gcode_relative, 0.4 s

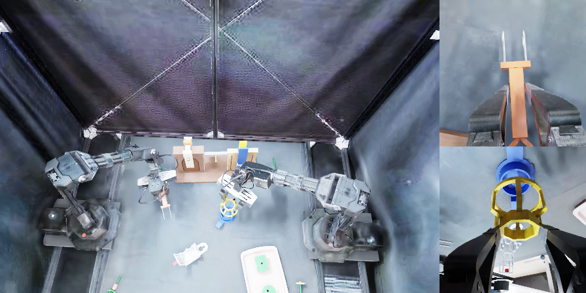R 79 -70 129, -28 20 -94, -57 -82 0, 43. L 110 198 65, -58 -20 -79, -31 95 -1, 17. Camera -240 -37 1267, 44 1 -90, 4 -100 1

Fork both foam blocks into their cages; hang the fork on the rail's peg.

T1 G91 G1 X0.0 Y0.0 Z0.0 A0.0 B0.0 C0.0 S0.0
T2 G91 G1 X-69.9 Y-63.9 Z35.4 A3.5 B-15.4 C2.4 S0.0
